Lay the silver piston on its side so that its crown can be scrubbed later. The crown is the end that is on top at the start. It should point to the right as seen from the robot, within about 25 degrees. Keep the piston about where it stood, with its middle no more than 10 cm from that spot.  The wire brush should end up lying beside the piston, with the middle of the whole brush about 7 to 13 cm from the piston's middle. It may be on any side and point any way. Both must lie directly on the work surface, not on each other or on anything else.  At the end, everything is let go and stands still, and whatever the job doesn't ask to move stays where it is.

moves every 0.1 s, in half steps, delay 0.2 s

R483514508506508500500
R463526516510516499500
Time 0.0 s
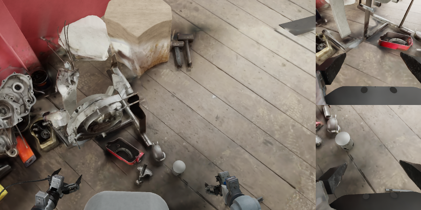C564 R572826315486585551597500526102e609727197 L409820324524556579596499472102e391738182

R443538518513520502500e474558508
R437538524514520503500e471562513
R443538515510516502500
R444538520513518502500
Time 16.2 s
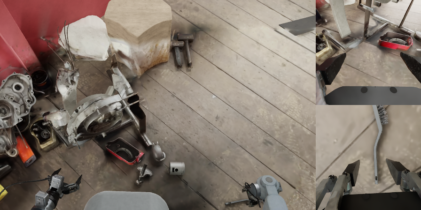C564 R616865299499600500516500401055e610744220 L409820324524556579596499472102e391738182

R504500496
hold
hold
hold
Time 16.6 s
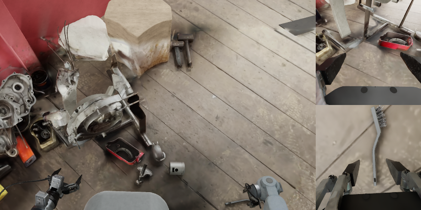C564 R617866298500600500516500401055e610744220 L409820324524556579596499472102e391738182

R503514497
R503528497
R500524497
R500518500500500500490
R503518500500500500490
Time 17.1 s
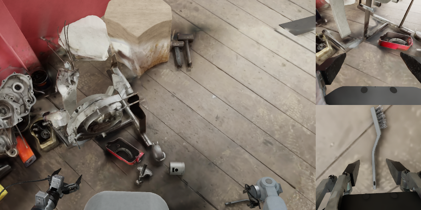C564 R618869297500600500517500401055e609745221 L409820324524556579596499472102e391738182

R500520497500500500493
R501518499
R499514501
R499512501
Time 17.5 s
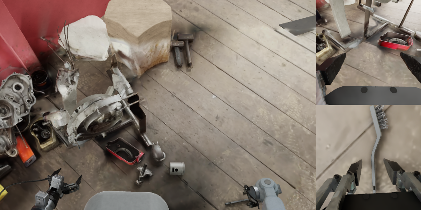C564 R619872297501600500517500401045e608747222 L409820324524556579596499472102e391738182

R500510500
R500512500
R500512500
R497508500
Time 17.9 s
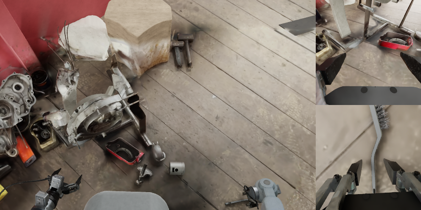C564 R619874297501600500517500401045e608748222 L409820324524556579596499472102e391738182

hold
hold
hold
hold
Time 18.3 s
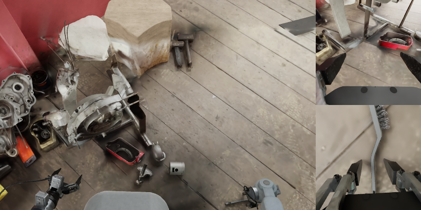C564 R619875297501600500517500401045e607749223 L409820324524556579596499472102e391738182

hold
R500500500500500500460
R500500500500500500460
R500500500500500500468
R500500500500500500487
R500500500500500500490
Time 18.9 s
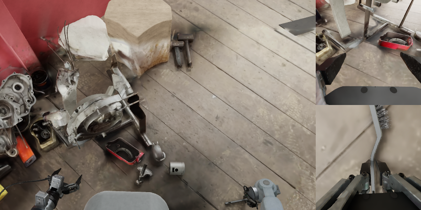C564 R619875297501600500517500401012e607749223 L409820324524556579596499472102e391738182

R500500500500500500490
R500500500500500500490
R500488500
R500476500
R503460500
R503450500
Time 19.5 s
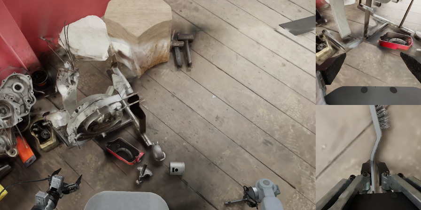C564 R618874297500600500517500401011e608748222 L409820324524556579596499472102e391738182

R503468500
R503490500
hold
hold
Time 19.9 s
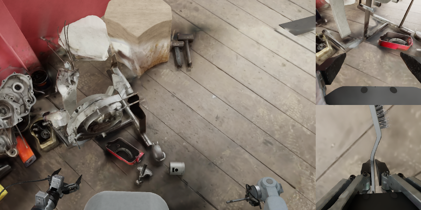C564 R619867298500600500517500401011e610745220 L409820324524556579596499472102e391738182

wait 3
R474498505
R450498514
R429500523
R426500526
R426498526
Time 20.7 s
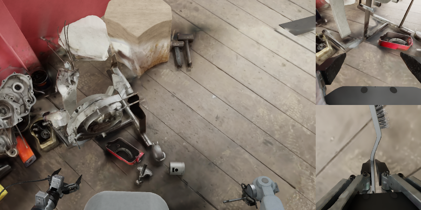C564 R613867298501600499516499401011e609746221 L409820324524556579596499472102e391738182

R424498527
R426498529
R427498528
R427498528
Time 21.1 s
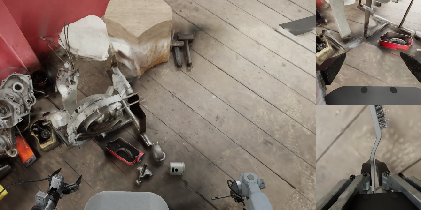C564 R599868302501600499516499401011e605752222 L409820324524556579596499472102e391738182

R424498527
R426498526
R427498528
R427498528
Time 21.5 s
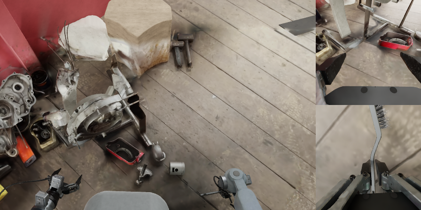C564 R585868307501600499516499401011e600758225 L409820324524556579596499472102e391738182

R427498528
R426498526
R426496526
R426496526e481520532
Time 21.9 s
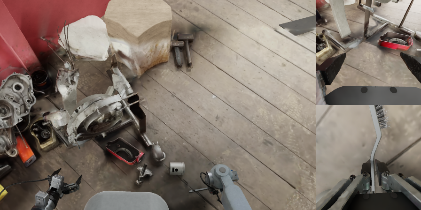C564 R571868311501600499516499401011e595763230 L409820324524556579596499472102e391738182

R428500526e482518536
R436504525
R444504520
R457504516
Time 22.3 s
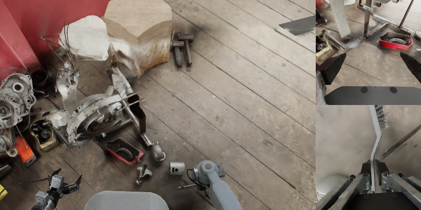C564 R557868315501600500517500401011e590768235 L409820324524556579596499472102e391738182

R477502511
R489512505e508496517
R494520505e509494519
R497520506
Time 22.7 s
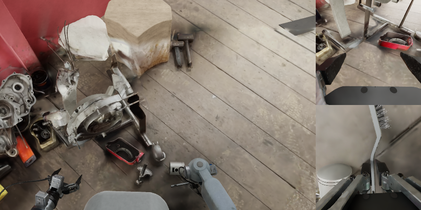C564 R549869318500600500517500401011e586770239 L409820324524556579596499472102e391738182

R497516506
R494512505
R494510505
R494510505e507496510
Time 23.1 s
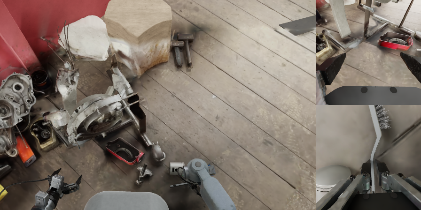C564 R548872318501600500517499401011e587770241 L409820324524556579596499472102e391738182

R494510505e508494512
R500508506
R500508506
R498504504
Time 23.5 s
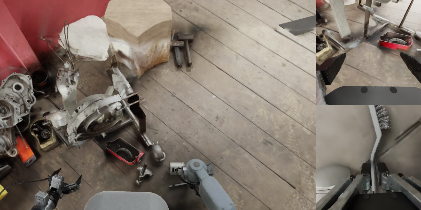C564 R547875318500600500517500401011e587770243 L409820324524556579596499472102e391738182

R498500504
R497500503
R497500503
R498500504
R497500503
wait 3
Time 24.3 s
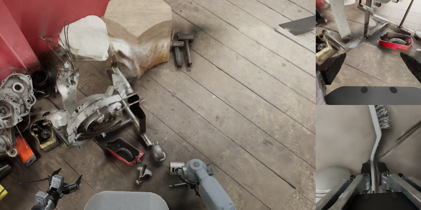C564 R547875318501600500517500401011e586770243 L409820324524556579596499472102e391738182

hold
R500500500500500500523
R500500500500500500523
R500500500500500500518
R500500500500500500505
hold
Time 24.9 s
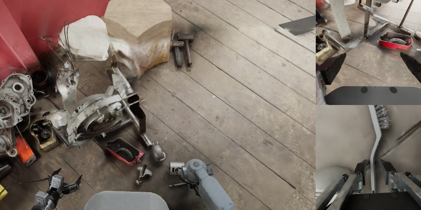C564 R547875319501600500517500401029e586770243 L409820324524556579596499472102e391738182

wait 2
R500480500
R500462500
R499438499503500500506
R496426496506500500506
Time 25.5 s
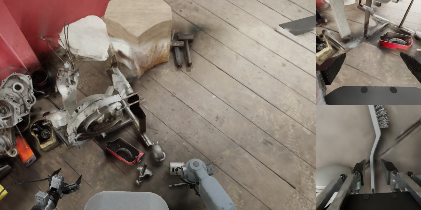C564 R547873319501600500517500401032e587770243 L409820324524556579596499472102e391738182

R485420490514500500536
R476420484523500501533e545464457
R468420475525498501540e541464450
R468420472525498501537
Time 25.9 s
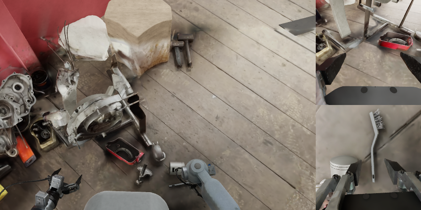C564 R546858318501600508516507402056e593766238 L409820324524556579596499472102e391738182

R475454479513498502527
R492486488503498500512
hold
hold
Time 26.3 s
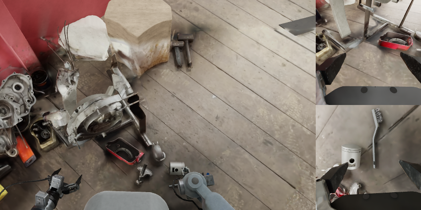C564 R541847315501598521516521404100e598761231 L409820324524556579596499472102e391738182

hold
hold
hold
hold
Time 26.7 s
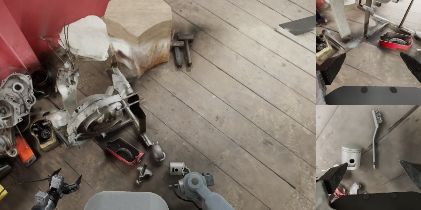C564 R541847315501598521517521404101e598761231 L409820324524556579596499472102e391738182

hold
hold
hold
hold
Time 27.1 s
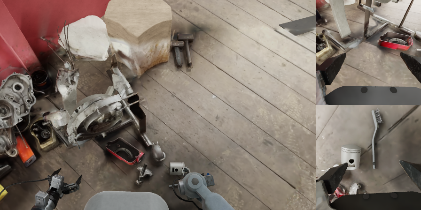C564 R541847314501598521517521404101e598761231 L409820324524556579596499472102e391738182

hold
hold
hold
hold
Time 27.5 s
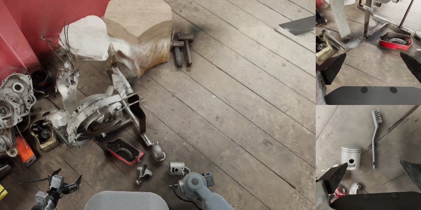C564 R541847314501598521517521404101e598761231 L409820324524556579596499472102e391738182

done
